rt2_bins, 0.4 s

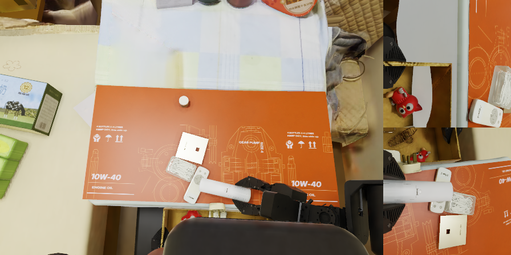R 145 -85 83, 12 55 -83, 98 -19 1, 36. L 13 129 -63, 71 -2 -70, -2 -100 1, 4. Camera 155 46 776, 24 1 -97, 3 -100 0

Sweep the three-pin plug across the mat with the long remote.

0 128 114 92 126 127 133 255 128 128 128 128 128 128 255
